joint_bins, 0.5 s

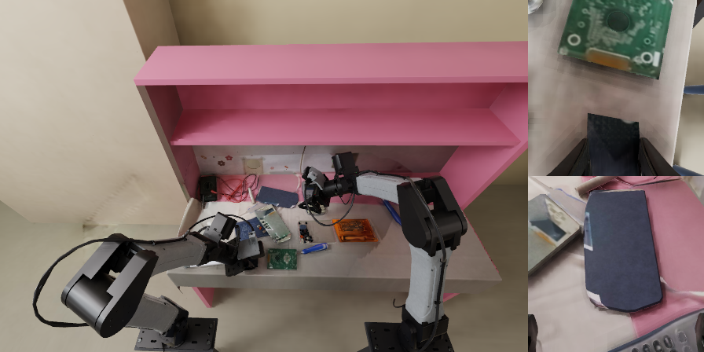R joints 17 119 77 -15 -40 -43, 431 -66 68, 22 73 -64, 96 -29 -1, 98. L joints -27 82 27 -11 26 44, 202 122 14, 12 -56 -82, -97 -22 1, 32. Camera -118 50 801, 66 4 -75, 3 -100 -2

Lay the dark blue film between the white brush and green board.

145 164 186 103 132 128 255 128 129 128 129 129 129 76
